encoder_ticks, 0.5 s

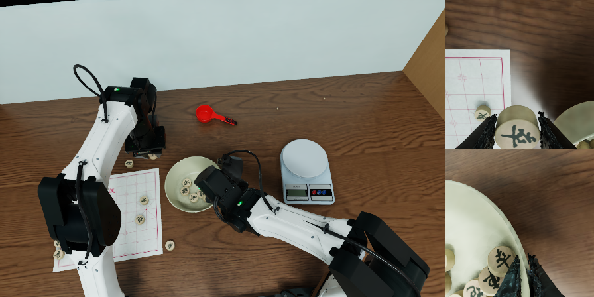R joints 46 92 50 -12 24 50, 322 -28 101, 66 9 -74, -14 -96 -24, 8. L joints -12 123 114 -79 0 -14, 415 162 136, 2 1 -100, 4 -100 -1, 25. Camera 23 -15 813, 50 -3 -87, -10 -99 -2
2572,3095,2616,1906,2320,2616,8,1908,3450,3347,1147,2045,1890,25

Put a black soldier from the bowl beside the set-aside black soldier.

2572,3095,2616,1906,2320,2616,0,1955,3556,3400,1212,2051,1952,23
